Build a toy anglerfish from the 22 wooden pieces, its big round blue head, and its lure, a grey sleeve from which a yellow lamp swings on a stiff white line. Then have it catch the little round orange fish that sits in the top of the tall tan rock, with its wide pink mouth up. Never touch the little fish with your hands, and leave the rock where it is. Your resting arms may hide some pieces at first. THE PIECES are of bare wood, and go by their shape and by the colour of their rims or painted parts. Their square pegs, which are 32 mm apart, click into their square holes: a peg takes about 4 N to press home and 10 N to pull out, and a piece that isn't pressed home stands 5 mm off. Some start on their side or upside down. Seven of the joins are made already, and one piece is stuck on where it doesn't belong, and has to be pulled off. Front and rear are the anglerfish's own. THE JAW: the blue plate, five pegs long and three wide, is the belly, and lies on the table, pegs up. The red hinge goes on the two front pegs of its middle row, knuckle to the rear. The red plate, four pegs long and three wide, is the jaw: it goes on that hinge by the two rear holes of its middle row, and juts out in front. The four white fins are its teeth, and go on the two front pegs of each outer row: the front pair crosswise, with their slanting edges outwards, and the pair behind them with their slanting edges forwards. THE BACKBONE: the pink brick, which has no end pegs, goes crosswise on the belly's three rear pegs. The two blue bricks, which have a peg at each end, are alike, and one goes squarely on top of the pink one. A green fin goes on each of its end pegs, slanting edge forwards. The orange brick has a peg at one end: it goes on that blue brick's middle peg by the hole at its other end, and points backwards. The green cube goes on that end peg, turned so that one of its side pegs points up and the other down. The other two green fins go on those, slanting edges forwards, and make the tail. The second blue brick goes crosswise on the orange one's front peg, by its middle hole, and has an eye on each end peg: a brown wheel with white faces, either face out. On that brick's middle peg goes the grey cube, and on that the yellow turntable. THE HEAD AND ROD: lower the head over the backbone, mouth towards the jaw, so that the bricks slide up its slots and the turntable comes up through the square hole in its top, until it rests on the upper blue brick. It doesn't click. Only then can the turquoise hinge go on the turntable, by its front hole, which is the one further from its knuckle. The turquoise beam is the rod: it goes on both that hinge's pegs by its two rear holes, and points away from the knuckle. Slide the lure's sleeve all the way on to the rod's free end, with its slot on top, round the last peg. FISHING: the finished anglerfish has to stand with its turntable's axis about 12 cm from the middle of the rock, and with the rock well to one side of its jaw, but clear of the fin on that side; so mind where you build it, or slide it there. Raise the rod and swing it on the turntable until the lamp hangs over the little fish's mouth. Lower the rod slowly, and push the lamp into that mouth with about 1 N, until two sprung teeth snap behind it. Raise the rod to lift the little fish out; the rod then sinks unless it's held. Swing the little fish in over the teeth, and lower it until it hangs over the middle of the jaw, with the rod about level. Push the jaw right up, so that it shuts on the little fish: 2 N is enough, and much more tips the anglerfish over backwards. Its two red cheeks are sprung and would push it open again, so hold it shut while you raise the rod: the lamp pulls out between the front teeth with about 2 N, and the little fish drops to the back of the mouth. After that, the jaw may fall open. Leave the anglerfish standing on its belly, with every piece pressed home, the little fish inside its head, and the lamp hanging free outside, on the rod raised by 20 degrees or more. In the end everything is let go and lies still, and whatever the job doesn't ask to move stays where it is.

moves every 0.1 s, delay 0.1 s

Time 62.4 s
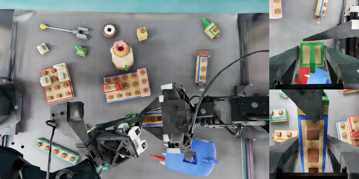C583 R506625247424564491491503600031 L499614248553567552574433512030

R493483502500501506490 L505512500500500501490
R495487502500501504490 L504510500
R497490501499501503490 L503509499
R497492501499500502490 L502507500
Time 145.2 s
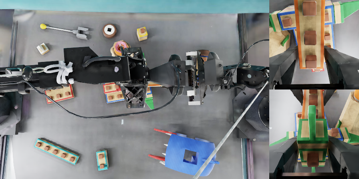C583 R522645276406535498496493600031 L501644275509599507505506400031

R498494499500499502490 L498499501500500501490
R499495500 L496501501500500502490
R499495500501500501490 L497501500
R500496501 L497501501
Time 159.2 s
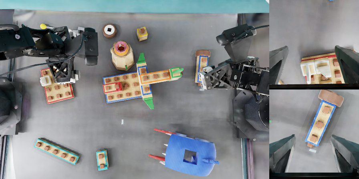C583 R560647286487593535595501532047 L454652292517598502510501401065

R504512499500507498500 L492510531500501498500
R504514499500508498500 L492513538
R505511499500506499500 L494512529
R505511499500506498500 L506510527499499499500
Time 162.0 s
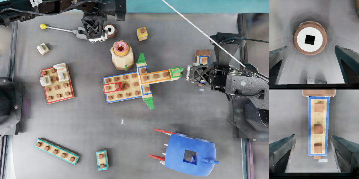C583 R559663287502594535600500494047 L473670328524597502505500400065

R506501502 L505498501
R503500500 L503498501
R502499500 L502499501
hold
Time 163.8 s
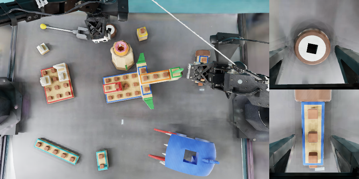C583 R561667289503594535600499493047 L475674329526597501507500400065

R500509503 L502504499
R500509503 L502504499
R500509503 L502503499
R501509502 L502503499
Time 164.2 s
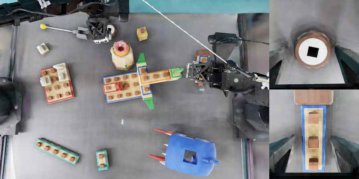C583 R561670291503594535600499493047 L476675329526597501507500400065

R501509502 L502504499
R501510503 L502504498
R501507502 L501503498
R501504501 L501501498
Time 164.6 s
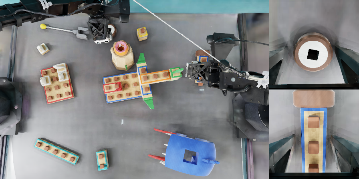C583 R561673292503593535600499493047 L476677329526597501507500400065

R501502499
R501502499
R501502499
R500502499
hold
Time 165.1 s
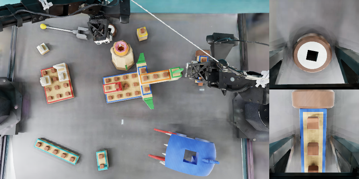C583 R561673292503594535600499493047 L476677329526597501507500400065

hold
R501500500499501500460 L500501500500500500460
R500500500499501500460 L499501500500500500460
R500500500500500500467 L500500500500500500460
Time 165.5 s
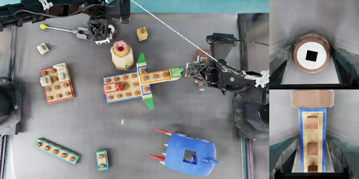C583 R561674292504594535600499492032 L476677329526597501507500400052

R500499500500500500470 L500500500500500500460
R500500500500500500470 L499500500500500500460
R500500500500500500470 L500500500500500500460
hold
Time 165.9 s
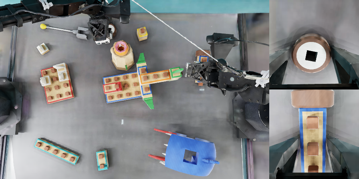C583 R561674292504594535600499492031 L476677329526597501507500400051

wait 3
R500489500 L498488498
R500478500 L497477496
R498466502501503503490 L497463493503501494490
R496460504501505506490 L498452491505501488490
R495460508501510509490 L499448489508502483490
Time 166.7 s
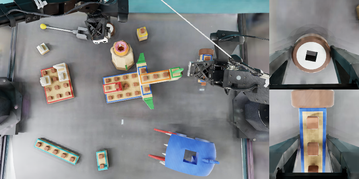C583 R562667291504594534600499490031 L476671327529596502505500400051

R493462511501515512490 L500450488509501480490
R492465514500517512490 L500451488511501479490
R492466516500518513490 L500453487511500480490
R492465518500518513490 L501453487512500481490
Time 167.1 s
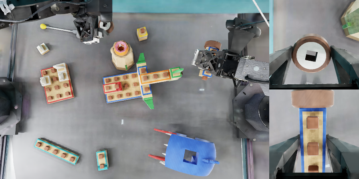C583 R561656294500594533596510473031 L476654324550586512504512401051

R491464518500519513490 L501454486513500481490
R489463518499518512490 L501454485514500482490
R486462519498518513490 L500454485514499482490
R476461517496517513490 L500454482514499483490
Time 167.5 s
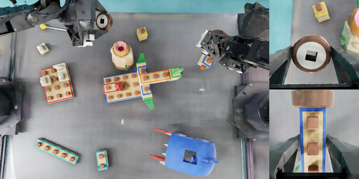C583 R558646300495595532585520452031 L477637319568569525507528404051

R466459515495516513490 L500456478514499484490
R459470506493511509490 L502465471512500486490
R457481499492507506490 L503474467510501489490
R456487493491504505490 L502481465509502491490
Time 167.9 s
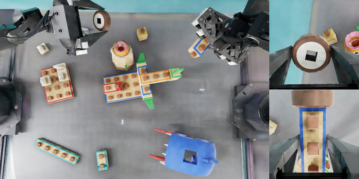C583 R550636303490596527573525437031 L478623313578551535512542410051

R455490489491502504490 L503488463509503494490
R456492487491502503490 L503496460508503496490
R456493486491502503490 L504500458507504498490
R468493489494501503490 L502503471504502499490
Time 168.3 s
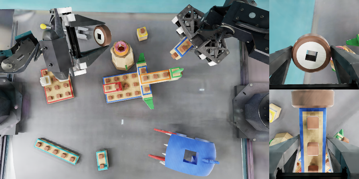C583 R535634300489598514568518429031 L480617298585538537513553416051

R470491486494500503490 L502505472503501500490
R467489483493501503490 L501505470504501501490
R462489478491501503490 L503504460506503501490
R471491482494500502490 L503505469504502501490
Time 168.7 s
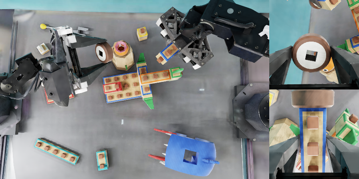C583 R526634296488599506566512426031 L482616289586535537511558419051

R474489480494500502490 L502504471504502501490
R472486476493500503490 L502503469505502502490
R468485471491500503490 L504503460506503502490
R475487477494499503490 L504503470504502502490
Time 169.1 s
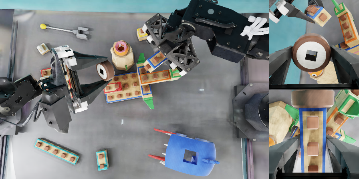C583 R518632290488599497565505424031 L483615277587533537509563423051

R478487478494499503490 L506499474504501502490
R480486479495499503490 L507497479504499502490
R480486478495499503490 L508496476504500501490
R482486480496499503490 L508497477503500501490
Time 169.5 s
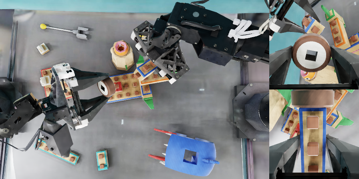C583 R510630282488598487565498424031 L484614266587533537506568427051

R486488484497499503490 L507499484
R488488486497499502490 L509502493502499501490
R489488487497499502490 L510505499
R490489488498499502490 L510506501502499502490
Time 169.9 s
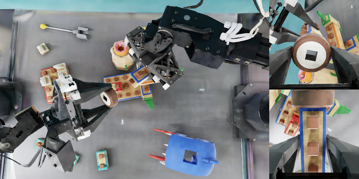C583 R507629278489598483565494424031 L486614261586533539505570429051

R491489488498499503490 L510505502
R491489488498499503490 L510504503501498501490
R491489489498499503490 L510505505
R491489489 L509505505501498501490
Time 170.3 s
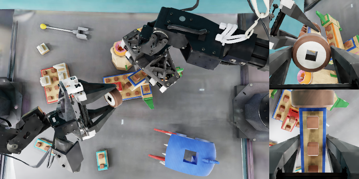C583 R505629276488597480565492425031 L488615261585533540505571430051

R493490491 L507503504
R495490493 L505502503
R496491494 L504501502
R496491495 L503502502
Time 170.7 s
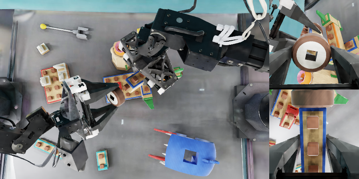C583 R504628274488597479566492425031 L489616262585534541505571430051

R496491495 L503502502
R496491495 L503502502
R497492495 L503500502
R498493497 L502500501
R499494499
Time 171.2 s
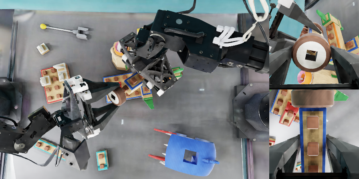C583 R503627273487597479566492425031 L490616262585534541505572430051

R500495500
R501497500
R500498500
hold
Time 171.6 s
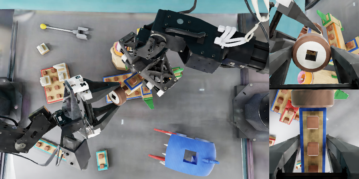C583 R503626273487597479566493425031 L490616262585534541506572430051

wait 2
L500500501
L501501502
L502502503
L502503503
L502503502
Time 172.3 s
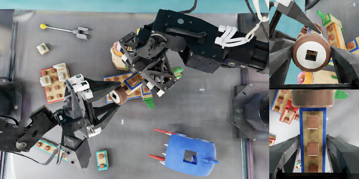C583 R503626273487597479566493425031 L490616263585534541506571430051

L502502502
L502502501
hold
hold
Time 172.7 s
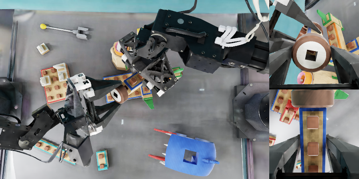C583 R503626273487597479566493425031 L491617263585534541506571430051

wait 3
L500500501
L500500501
L501501502
L501501502
L501501502
L502501501
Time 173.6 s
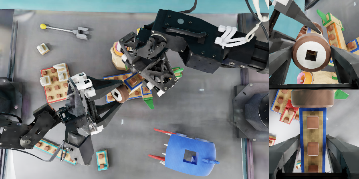C583 R503626273487597479566493425031 L491617264585534541506571430051

L502501501
L502501502
L502502503
L501502502
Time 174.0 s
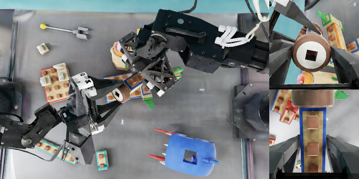C583 R503626273487597479566493425031 L492618264585534541505571430051

L501502502
L500501503
L500501503
L500501503
L500501502
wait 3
L499501502
L498501504501499501490
L497501507501498501490
L496501510501497500490
R500500498 L496502508500497501490
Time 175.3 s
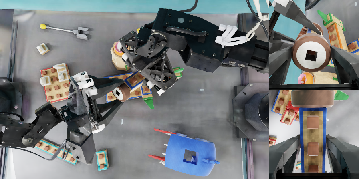C583 R503626274487597479566493425031 L492618264585533541505572431051

R500500498 L497505505
R500500497 L497503508
R500499496 L496502511500497500490
R500500496 L496501511501497500490
